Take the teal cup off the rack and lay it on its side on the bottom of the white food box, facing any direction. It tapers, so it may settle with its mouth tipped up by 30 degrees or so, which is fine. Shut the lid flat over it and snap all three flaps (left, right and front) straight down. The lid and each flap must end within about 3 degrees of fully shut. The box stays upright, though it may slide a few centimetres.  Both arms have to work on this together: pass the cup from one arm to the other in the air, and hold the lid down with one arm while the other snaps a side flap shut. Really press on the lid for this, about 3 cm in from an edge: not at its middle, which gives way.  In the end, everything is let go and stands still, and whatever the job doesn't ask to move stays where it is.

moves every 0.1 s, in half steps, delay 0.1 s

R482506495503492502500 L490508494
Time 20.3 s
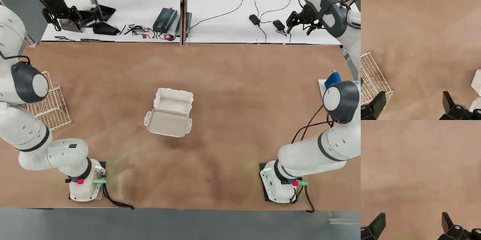C564 R639677449501600505599499488087e635628327 L370679456504600495600496506087e369631342

R464512491506484506500 L478516490
R428524481514468512500 L454532479
R411530475516458516500 L442542472502502501500
R398538470520454518500 L428554464
R395538471520452518500 L425558463504502500500
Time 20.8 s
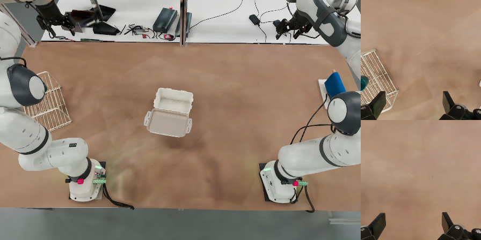C564 R623682445490599513598508516087e634626318 L359686451503600495600497505087e368629337

R394538473520452518500 L421560461
R395536471520452518500 L423560462503502502500
R394534473519452520500 L423558462
R395536471519450520500 L420558462
R397536472519450520500 L419558461502502501500
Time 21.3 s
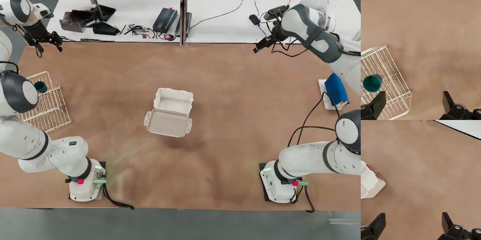C564 R594691438466592520578516560087e634626307 L338702441502600497600498504087e367627327

R397534472520452518500 L421558465
R395534471520452518500 L424558464503502502500
R392534472519452520500 L420558462
R395534475519452520500 L419558461503502502500
R396534476519452520500 L420558462
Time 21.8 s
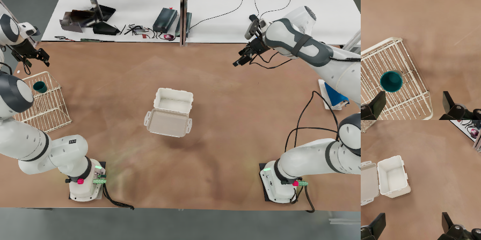C564 R566700430444582514539512591087e635626307 L316717431502600498600498503087e365626325

R397532475517454519500 L428554469503504502500
R404530476517454519500 L435548473
R428522485513466514500 L455532482
R450512491509478509500 L468522487
R480502495504490505500 L489508496
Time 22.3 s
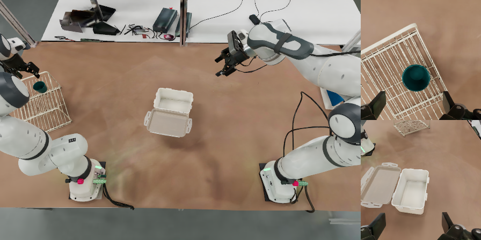C564 R543708424430572500501501600087e630626317 L300729424501600500600499501087e362627326

R492498498 L497502498
hold
hold
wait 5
L502514501
L502530501
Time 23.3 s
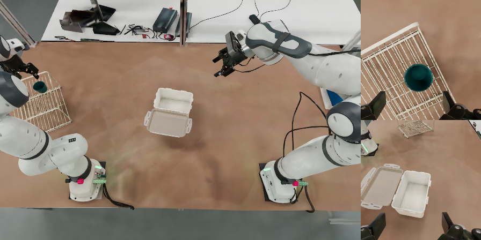C564 R541708423429571499499500600087e630626318 L299730423501600500600499501087e361627326

L502558505
L503574506
L503570506
L502554505
L499538502
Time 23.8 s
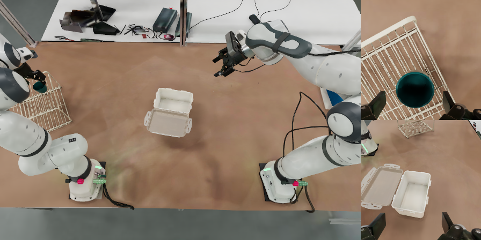C564 R541708423429571499498500600087e630626318 L300745424501600500600499501087e359628331

L499534502
L499520502500500500460
L497504501500500500460
L497496501500500500460
L500498500500500500460
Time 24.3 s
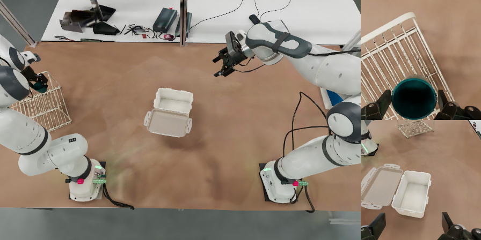C564 R541708423429571499498500600087e630626318 L300750424500600500600500501070e358629333

L498502499500500500460
L497502501500500500460
L497502501500500500460
hold
R494500499 L497480501
R489502499 L497458501
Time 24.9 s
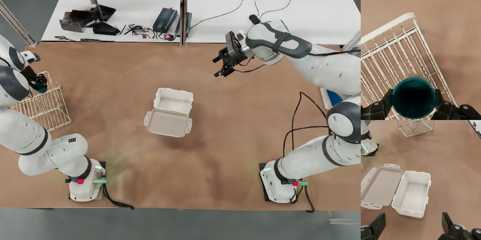C564 R541708423429571499498500600087e630626318 L300750424500600500600500501066e359629332

R482502499 L514416499
R478504502 L531392497499500497490
R471504502 L582420497499500490490
R465504501 L618464497500500484490
R458504502 L640500500501500482490
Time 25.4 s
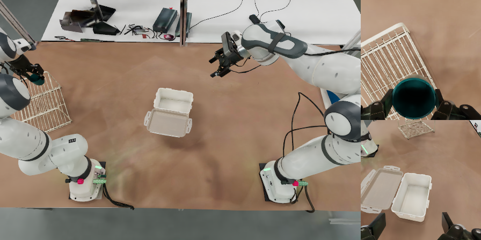C564 R536709423429570498498500600087e628627320 L311731424505600500600495501066e364626323

R452506500 L636496498500498484490
R448508503 L633490496500498484490
R446508502 L635492500501500482490
R446506502 L633496499501500482490
R446506502 L633494496501500482490
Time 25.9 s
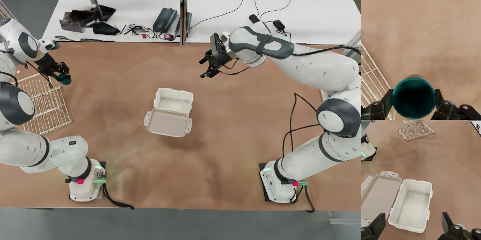C564 R523711423429570498498500600087e623628325 L347730424521598500598479501066e370625315

R446506502 L633492499501500482490
R446506502 L636492498501498482490
R446506502 L635494500500498484490
R446506502 L635494500502500485490
R446506502 L635494500503500483490
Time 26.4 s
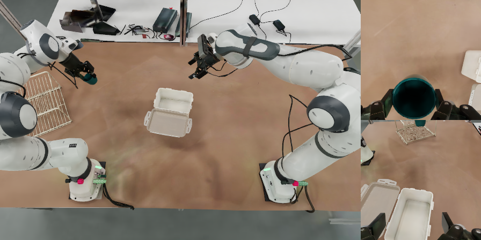C564 R507713423429570498498500600087e617630331 L387728424537593500593463501066e373625311

R446506502 L632494501501498482490
R448506503 L632494501501498482490
R451506502 L634494502501500482490
R458504502 L636496503501500482490
R462504502 L634496502501498482490
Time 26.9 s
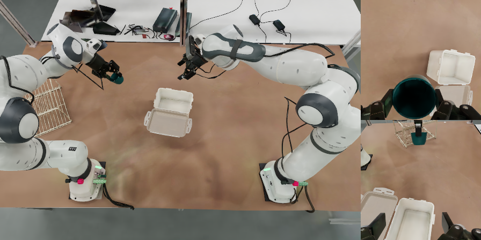C564 R495714423429570498498500600087e612633335 L419727423550587500587450501066e375625311

R471504502 L635492504501498482490
R478504502 L636492503501500482490
R484500500 L637492505500500484490
R486500501 L637494505500498484490
R490500501 L628494505500498484490
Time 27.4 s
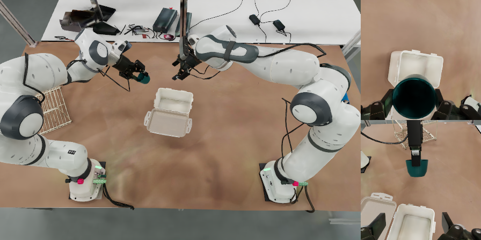C564 R489715423429570498498500600087e609635338 L455726423563578500578437501066e378626319

R497502501 L617494504502500485490
L588494506502500488490
L568494506501500489490
L530496503
L510496503
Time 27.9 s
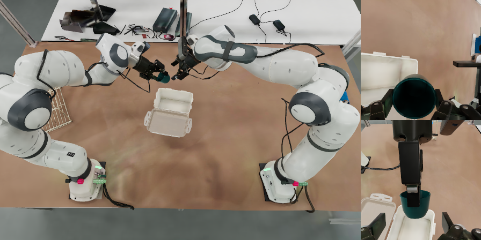C564 R488715423429570499498500600087e608636338 L479725423570571501571430500066e382627327

L499496502
hold
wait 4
R487512499
R475524500
R458538502
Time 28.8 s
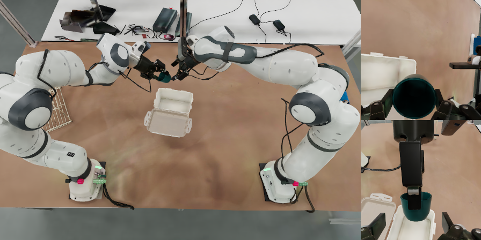C564 R486717423429571499498500600087e606637339 L480725423571571501571429500066e382627328

R452542503
R457536503
R466530504
R482512504500500500460
R494502503500500500460
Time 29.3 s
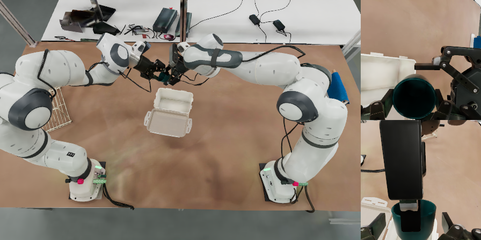C564 R477726423430571499498500600086e601641343 L480725423571571501571429500066e382627328

R499496502500500500460
R502500501499500502460
R502502501500500500460
R502502501500500500460
R502500501500500500460
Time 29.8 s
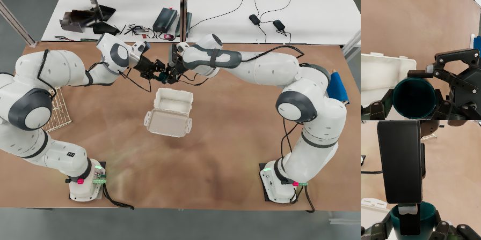C564 R477726423429571499499500600064e600642344 L480725423571570501570429500066e382627328

hold
L500500500500500500515
L500500500500500500515
L500500500500500500515
L500502500500500500509
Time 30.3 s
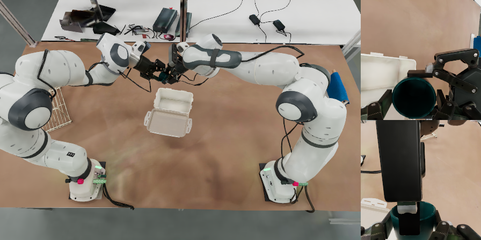C564 R477726423429571499499500600064e600641344 L480724423571570501570429500075e382627327

L486488501
L472474501
R501506498498508499490 L441456499501502503500
R502512497495518497490 L422452496499502506500
R508522491492534493490 L427498496499506511479
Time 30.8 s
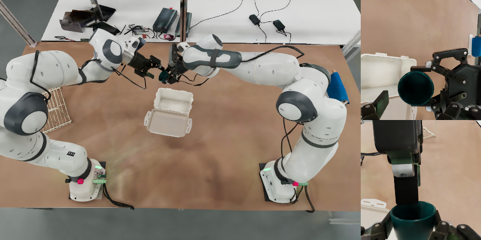C564 R478727423430571502505502600064e600641342 L469716423570571501571430500080e380626323

R511528485490546490490 L447546496500510516479
R516532484491552488490 L465582501501512519466
R513534484489552487490 L466576504502510517475
R516534488489554487490 L464572503502510517468
R515534490489554487490 L462576502502510517478
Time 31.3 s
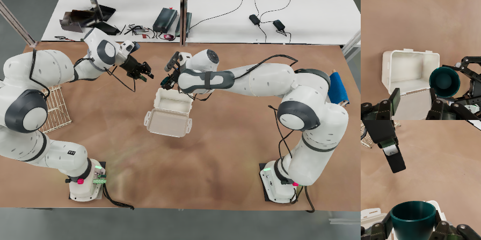C564 R480734420441578521545509589064e597640335 L458730423560580495579440493044e379626324

R515530490490550490490 L466576504502512517470
R511522492493534492490 L479544504501506510480
R512522495493536492490 L479544504501506510483
R515528494490548490490 L479544500502508513480
R514534487489554487490 L474556501502508513490
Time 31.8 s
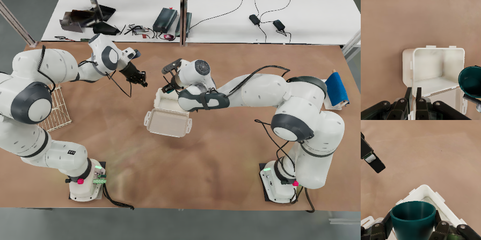C564 R484741417459585534577512563064e591641327 L451745423550586492585449485010e380628331

R509532484489554487490 L488528505502502505491
R516530493489554487490 L497506501
R516528493489554487490
R511530488489552487490
R513530489489550487490
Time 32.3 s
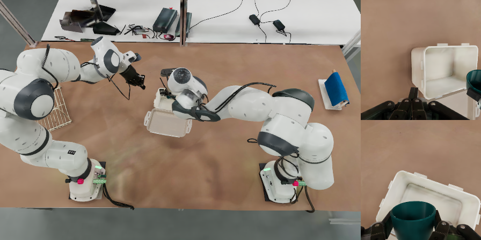C564 R488750413487592536598507516064e581646319 L449750423547588491586452483000e380628334

R510528490490550490490
R507520492492536493490
R503514495494524494490
R504504497497512496490
hold
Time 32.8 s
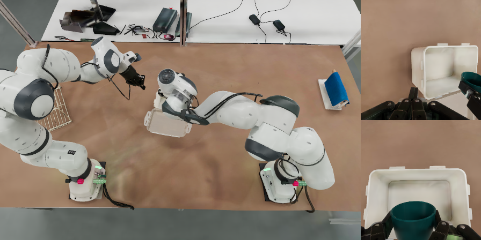C564 R490756410506595531598500482064e574653317 L449750423547588491586453483000e380628334

hold
hold
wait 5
R500516504
R501532510
R501558519
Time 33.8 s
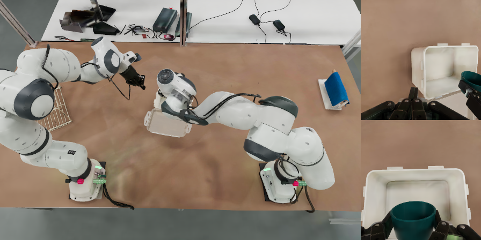C564 R491758411507595531598499481064e572655317 L449750423547588491586453483000e380628334

R501572523
R501578526
R498576524
R496572523
R499568522
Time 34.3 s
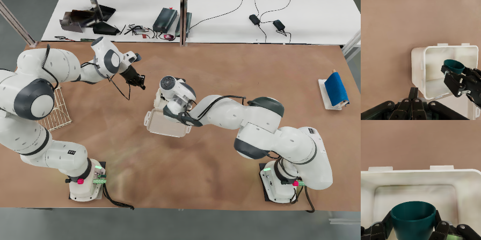C564 R492776417507595531598499481064e567663322 L449750423547588491586453483000e380628334

R497550517
R496532511
R494520506
R499522506
R498514503499500502518
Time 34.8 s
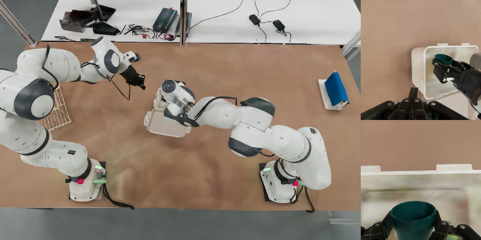C564 R493787420507595531598499482064e564670326 L449750423547588491586453483000e380628334

R496504500499500502518
R494496499499500502518
R498500499499500502517
R501502498499500502508
hold
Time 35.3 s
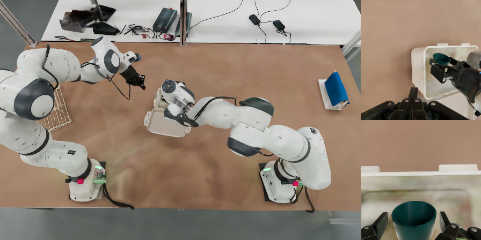C564 R492788421507595531598499482081e563670326 L449750423547588491586453483000e380628334

hold
hold
hold
hold
hold
hold
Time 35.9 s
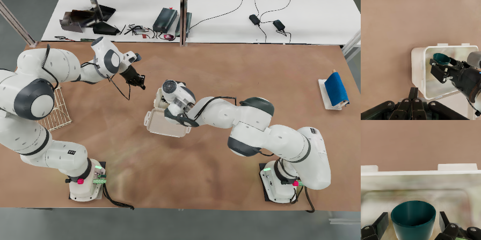C564 R492788420506595531598500482080e564669325 L449750423547588491586453483000e380628334

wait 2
R498480495
R498462487
R499420474
R499394465
R498376455501498498500
R499378453502496497500
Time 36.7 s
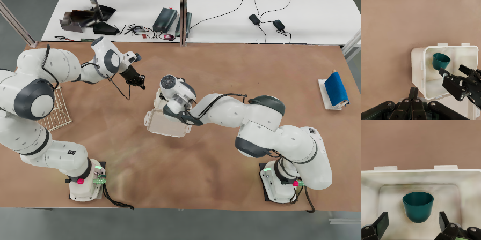C564 R490770415505595531599501483080e569660321 L449750423547588491586453483000e380628334

R499416440508476493494
R498446426515456490494
R500484422518450492489
R503494433517448494494
R504498440516448493489
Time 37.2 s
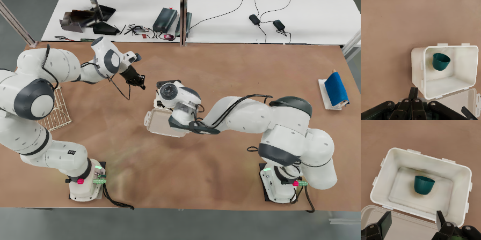C564 R488753397498592540599495516070e581645311 L449750423547588491586453483000e380628334

R501498436516448493495
R500496434516448493488
R499496436516450493494
R500496438516450493488
R498496437516448493494
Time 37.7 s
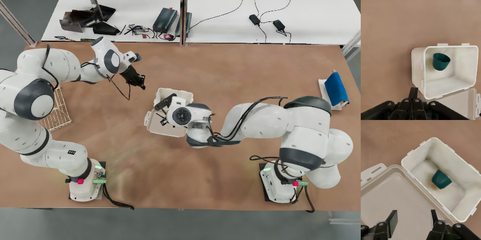C564 R487753379483586548578483560055e591638307 L449750423547588491586453483000e380628334

R499498436516448493489
R501496436516448493494
R498496435516448493490
R498496437515450494495
R492508452515456494492
